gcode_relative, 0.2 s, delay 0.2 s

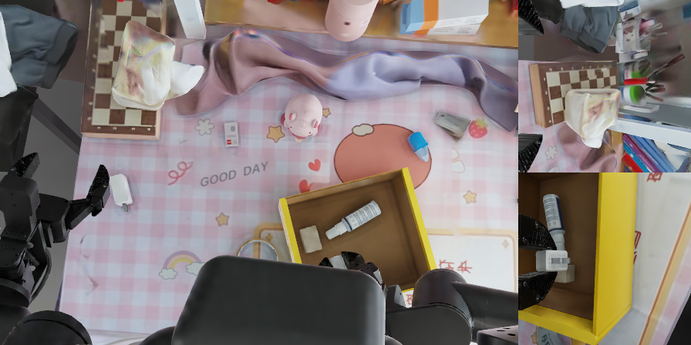R 147 -120 112, 32 12 -94, -35 94 0, 24. L 301 338 201, 81 -12 -58, -14 -99 1, 105. Camera 118 18 1263, 16 1 -99, 4 -100 0

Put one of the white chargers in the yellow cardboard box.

T1 G91 G1 X-0.1 Y1.0 Z-17.4 A-0.2 B0.4 C-0.7 S12.9
